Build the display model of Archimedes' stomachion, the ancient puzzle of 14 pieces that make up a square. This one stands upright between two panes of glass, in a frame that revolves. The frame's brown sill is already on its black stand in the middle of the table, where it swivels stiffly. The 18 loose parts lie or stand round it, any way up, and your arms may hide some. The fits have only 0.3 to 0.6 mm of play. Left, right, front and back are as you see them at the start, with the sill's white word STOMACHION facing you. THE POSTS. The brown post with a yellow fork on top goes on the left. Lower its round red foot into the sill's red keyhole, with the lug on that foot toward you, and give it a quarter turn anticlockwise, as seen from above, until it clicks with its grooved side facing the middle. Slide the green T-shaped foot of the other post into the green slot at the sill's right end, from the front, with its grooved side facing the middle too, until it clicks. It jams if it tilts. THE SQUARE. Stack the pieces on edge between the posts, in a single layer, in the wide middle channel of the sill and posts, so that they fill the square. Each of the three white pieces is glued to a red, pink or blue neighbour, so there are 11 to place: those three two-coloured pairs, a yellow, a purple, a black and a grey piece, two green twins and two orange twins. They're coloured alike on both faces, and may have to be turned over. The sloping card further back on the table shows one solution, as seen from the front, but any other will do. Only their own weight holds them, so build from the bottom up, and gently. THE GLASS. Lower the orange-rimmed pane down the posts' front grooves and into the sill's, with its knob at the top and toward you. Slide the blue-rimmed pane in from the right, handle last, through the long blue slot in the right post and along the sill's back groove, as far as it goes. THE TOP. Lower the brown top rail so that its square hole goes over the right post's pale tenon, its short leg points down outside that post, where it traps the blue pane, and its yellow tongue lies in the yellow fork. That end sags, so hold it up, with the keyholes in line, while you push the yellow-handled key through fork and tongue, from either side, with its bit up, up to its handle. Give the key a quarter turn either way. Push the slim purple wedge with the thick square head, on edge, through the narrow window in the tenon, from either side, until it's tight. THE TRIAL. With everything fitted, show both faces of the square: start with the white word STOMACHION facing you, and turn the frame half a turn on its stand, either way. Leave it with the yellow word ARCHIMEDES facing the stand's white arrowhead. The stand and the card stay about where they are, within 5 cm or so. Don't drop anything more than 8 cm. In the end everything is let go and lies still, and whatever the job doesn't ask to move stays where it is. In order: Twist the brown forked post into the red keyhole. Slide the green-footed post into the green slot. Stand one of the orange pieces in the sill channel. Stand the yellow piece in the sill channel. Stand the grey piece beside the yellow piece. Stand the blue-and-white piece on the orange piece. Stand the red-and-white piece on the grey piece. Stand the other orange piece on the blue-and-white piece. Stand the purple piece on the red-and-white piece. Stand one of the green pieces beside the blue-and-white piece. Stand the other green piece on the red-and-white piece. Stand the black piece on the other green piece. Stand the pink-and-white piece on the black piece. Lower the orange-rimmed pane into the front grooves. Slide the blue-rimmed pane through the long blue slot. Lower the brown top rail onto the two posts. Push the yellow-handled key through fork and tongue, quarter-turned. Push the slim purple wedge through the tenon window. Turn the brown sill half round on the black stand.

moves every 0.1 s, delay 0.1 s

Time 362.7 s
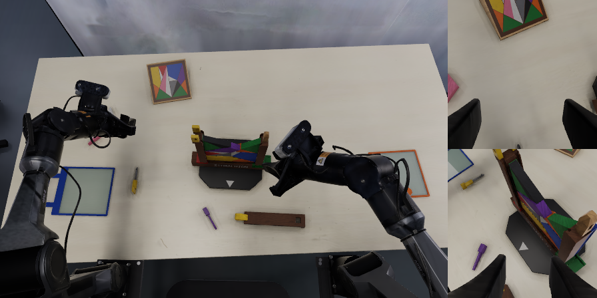C568 R526664307442573536567518572033 L432678344524583550594492468066

R530521473497528515500 L458551535487503510500
R523519480498523513500 L458553529487503509500
R519517485499519511500 L458555526487504509500
R512509493500511507500 L462552519488504508500
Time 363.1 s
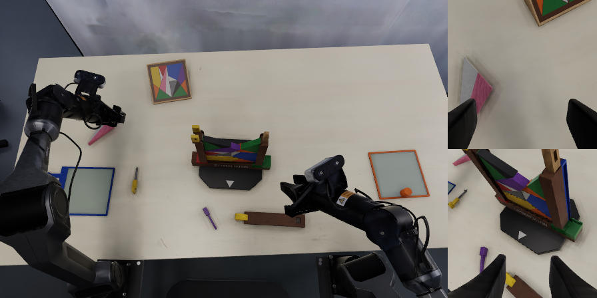C568 R536672298444566550582532548033 L419694356517591538594496466071

R506503498501506504500 L465548514489503507500
R502498500501502502500 L472540509491503506500
L477534506492502505500
L486522502495502504500
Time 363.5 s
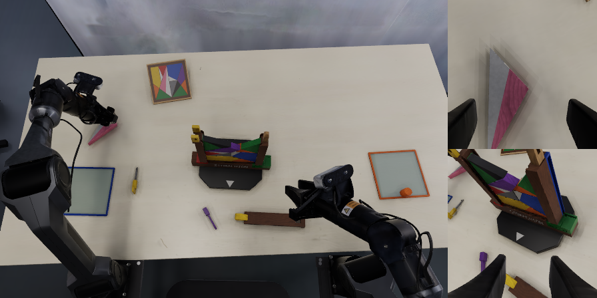C568 R538673297445564554583537542033 L408708362513595529593498464071

L492513498497501502500
L496507497
L497505497
L498505496
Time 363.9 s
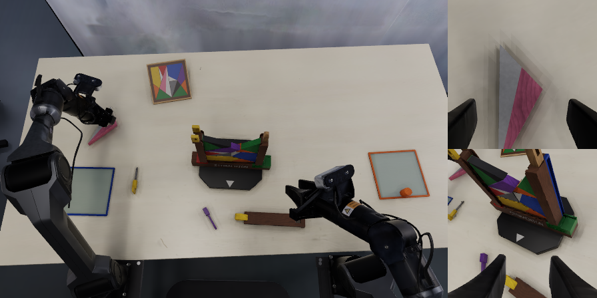C568 R538672297445563555583537542033 L406711363512596527593499463071

L499505496
L499505497
L499505497
L499504498
L500502498
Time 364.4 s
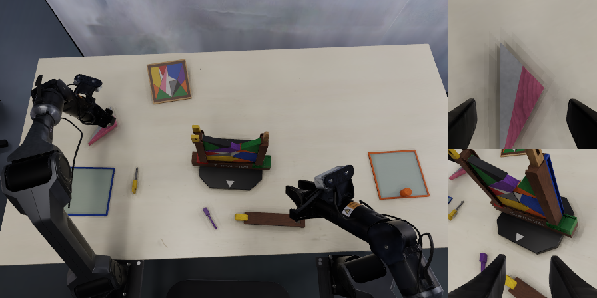C568 R538672297445563555583536542033 L405712362511596526593499463071

hold
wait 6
L501508503
L503517506500501500500
L503516505
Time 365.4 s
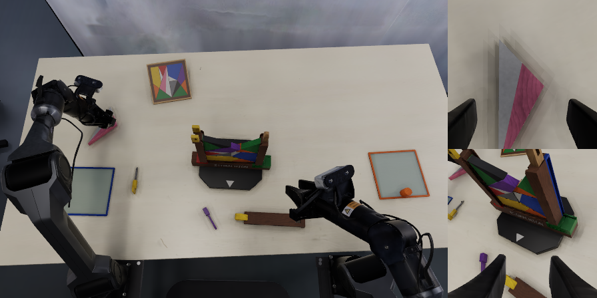C568 R538672297445563555583536542033 L405714362511596525593498463071

L503517508
L504515509
L504514510
L505513510503501501500
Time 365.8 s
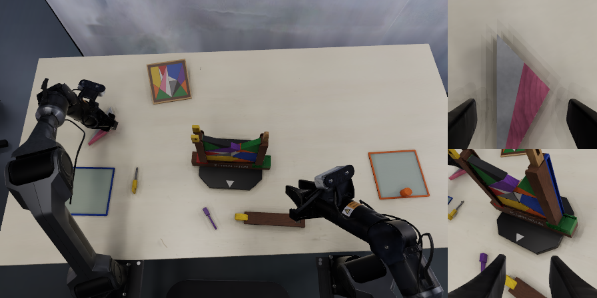C568 R538672297445563555583536542033 L405719362512597523593498463071

L505509509
L505507508
L504507507
L504509507
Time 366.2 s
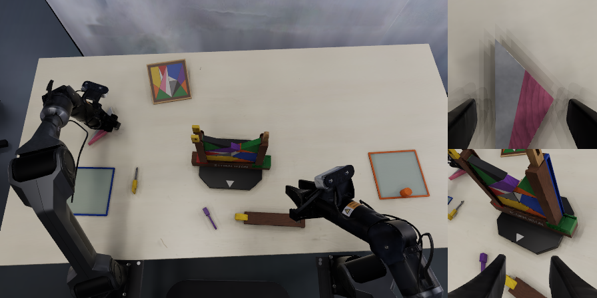C568 R538672297445563555583536542033 L405722363511597524593499462071

L504510507
L505509507
L505505506
L505502506
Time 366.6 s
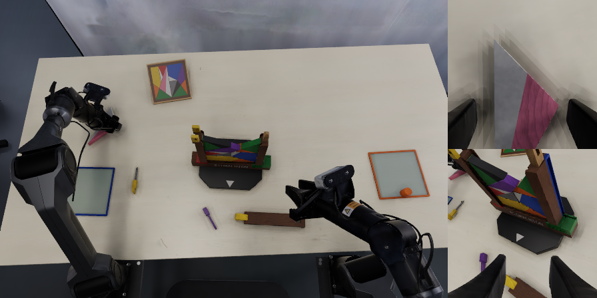C568 R538672297445563555583536542033 L405725364511597523592499462071

L504500506502500499460
L504500506502500499460
L504500506502500499460
L504500506502500499460
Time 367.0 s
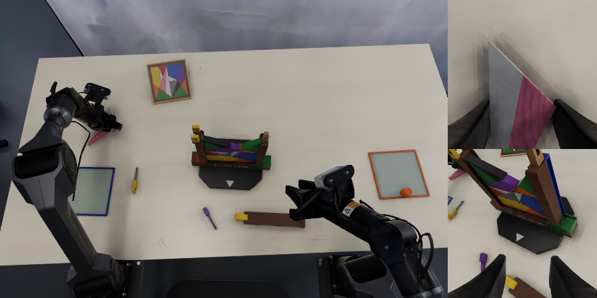C568 R538672297445563555583536542033 L406726364511597523592499462047

L504500505502500500460
L503500505502500500460
L503500504
L502500503
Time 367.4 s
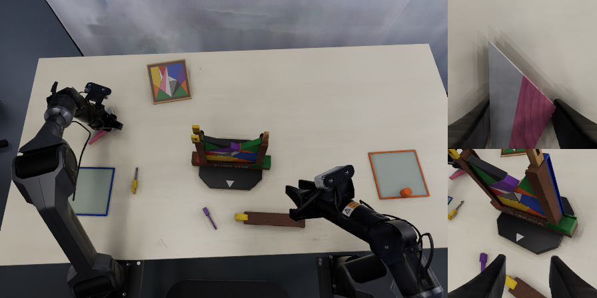C568 R538672297445563555583536542033 L406726365511596524592499462047

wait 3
L500492500
L500485499
L500475499
L499467498
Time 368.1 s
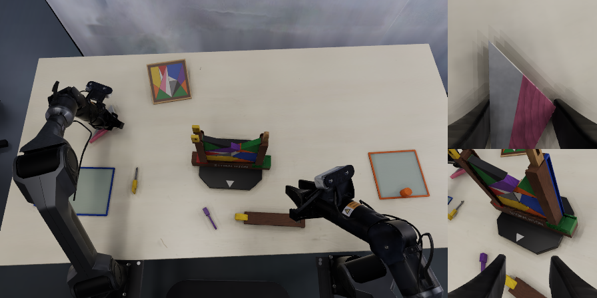C568 R538672297445563555583536542033 L407725366511596525592500461047

L498453497
L497443497
L495432502502500502490
L494425507505500504490
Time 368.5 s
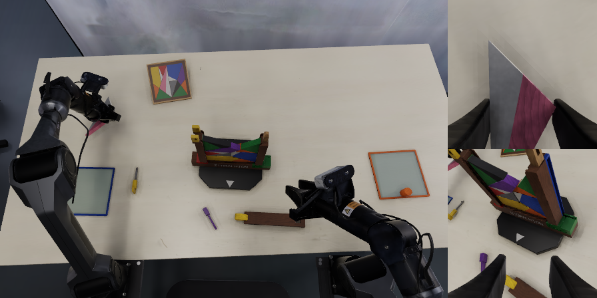C568 R538672297445563555583536542033 L408713367512596526592499461047

L494421514510500507490
L494421519513500509490
L495421521516500510490
L497421521517500510490
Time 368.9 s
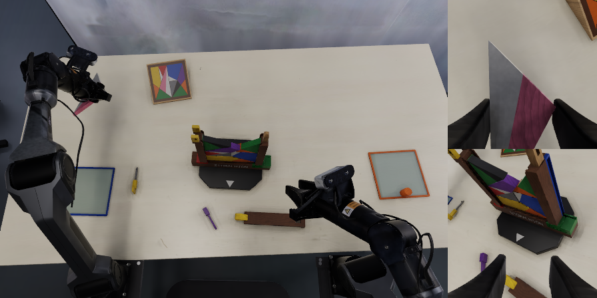C568 R538672297445563555583536542033 L407690374507592537592509461047

L508423512517497506490
L519424505516495502490
L537438488510492494490
L549450477506490488490
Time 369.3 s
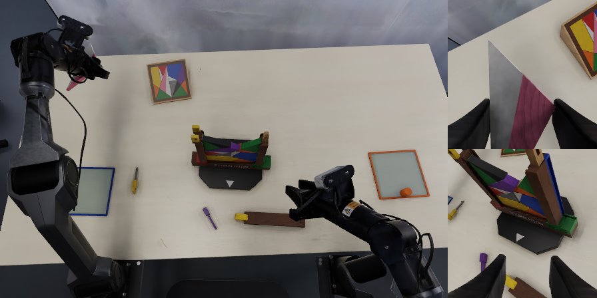C568 R538672297445563555583536542033 L412669381502584554592520465047

L556469463499488482490
L558484455494487479490
L557496448490487477490
L554502444487487477490
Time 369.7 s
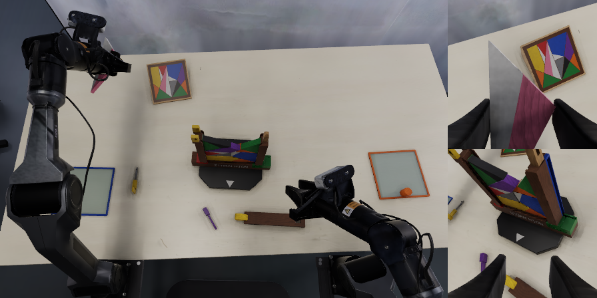C568 R538672297445563555583536542033 L431659372511583555597503476047

L550506440485486478490
L546508438484486479490
L542512435482486481490
L539514434481486482490
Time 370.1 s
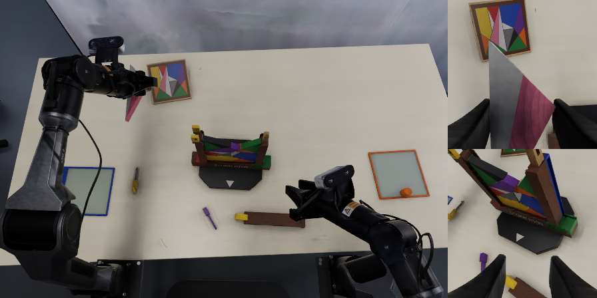C568 R538672297445563555583536542033 L449662355524586545597477492047

L536516432480486483490
L534518431479485484490
L532519431478485485490
L531520431477485486490
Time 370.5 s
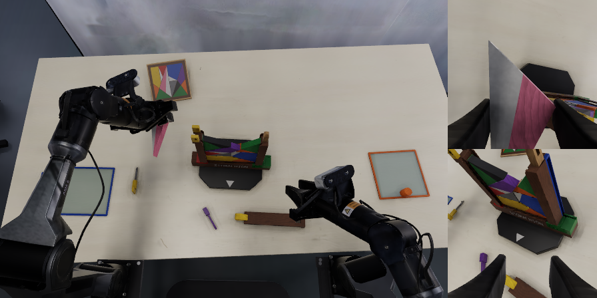C568 R538672297445563555583536542033 L463669334535589530590460513047

L530520432476485487490
L529520433476485487490
L530521434475484488490
L530521435474484488490
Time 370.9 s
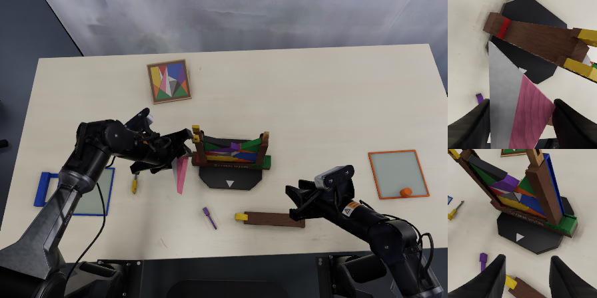C568 R538672297445563555583536542033 L474676313545588513580454539047

L535522438472483489490
L539522441470482489490
L549521455471482489490
L557520467473483489490
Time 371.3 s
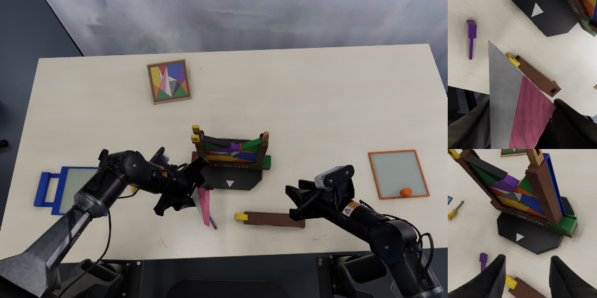C568 R538672297445563555583536542033 L488684293556583495565461565047

R496506497493502502500 L563523484478484491490
R493511494485504505500 L564526495481485494490
R489519490474507508500 L557529499485486497490
R487525487468508508500 L551528500488486498490
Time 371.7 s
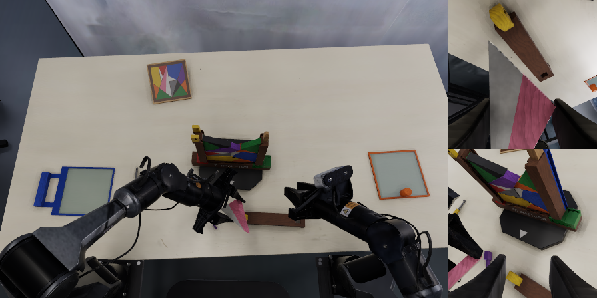C568 R537674295444566550583543536033 L508693287564575486549473583047

R485526484464511508500 L540523500491489499490
R484526482462513507500 L531520498492491500490
R486523482463513504500 L518510499495495500490
R488521482466512502500 L508503500498497500490
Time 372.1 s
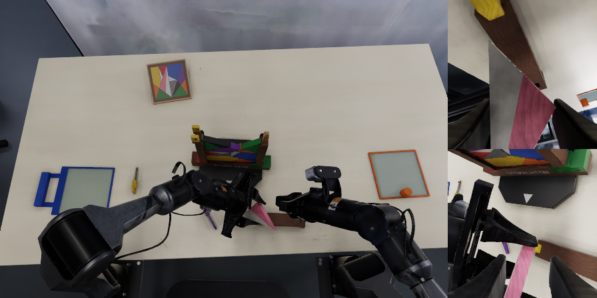C568 R533683290444578529582557506033 L521703287566574487539482590047

R491516485473510500500 L503497500
R493513487478508499500 L501496500
R495507492486505499500 L501496500
R497504496493502499500 L501495500
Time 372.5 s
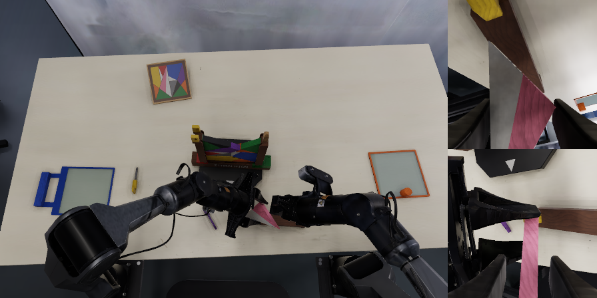C568 R531688285446583511581555480033 L522704288566574488537483591047

R498501499497501500500 L501496500
L500497499
L500498498
L500498498
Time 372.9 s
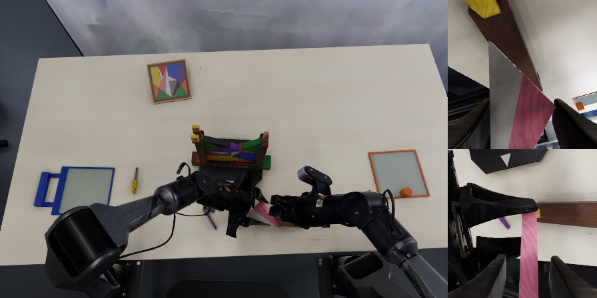C568 R530689284446584509581555477033 L523704288566574488536483592047

L500498498
L500498498
hold
hold
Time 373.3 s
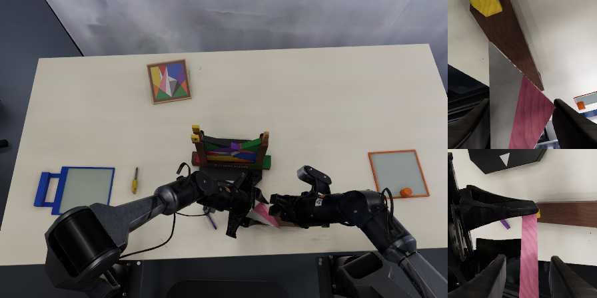C568 R530689284446584509581554477033 L523704288566574487536483592047

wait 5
R497506501
R493511503500499500500
R491515504
R492516504500499500500
